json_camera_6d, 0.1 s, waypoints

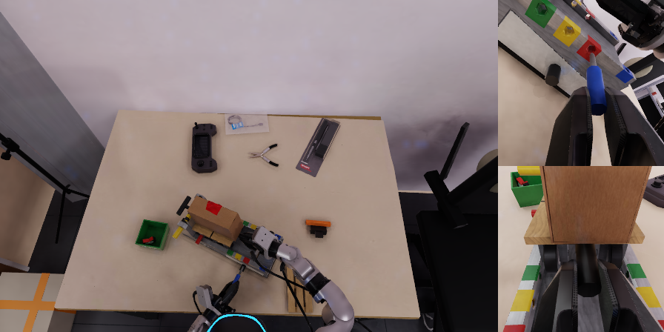R -16 228 1003, -83 -20 51, 46 -78 43, 15. L -42 361 969, 58 -64 50, 58 -11 -81, 12. Camera 1099, -1 -48 -88
{"right": {"position": [-0.016, 0.228, 1.003], "rotation": [-0.311, -0.593, -0.743, 0.456, -0.779, 0.431], "gripper": 0.015}, "left": {"position": [-0.042, 0.361, 0.969], "rotation": [-0.573, -0.761, -0.304, 0.578, -0.112, -0.808], "gripper": 0.012}}

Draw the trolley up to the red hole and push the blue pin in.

{"right": {"position": [-0.010, 0.229, 1.001], "rotation": [-0.313, -0.593, -0.742, 0.455, -0.779, 0.431], "gripper": 0.011}, "left": {"position": [-0.043, 0.361, 0.969], "rotation": [-0.572, -0.761, -0.306, 0.579, -0.111, -0.808], "gripper": 0.000}}
